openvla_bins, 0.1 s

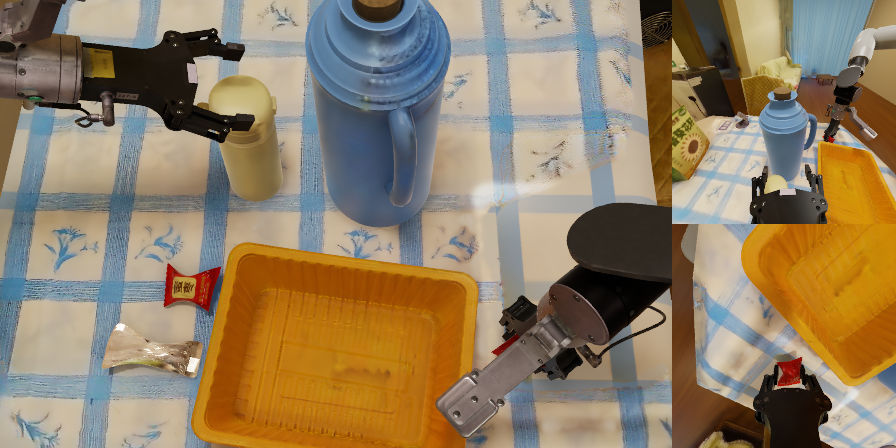R 207 133 818, -3 35 94, -63 -74 26, 39. L -95 -127 699, 90 2 43, 16 91 -38, 70. Camera 849, -4 -38 -93

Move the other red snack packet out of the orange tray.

128 129 130 128 128 128 133 128 128 128 128 128 128 254
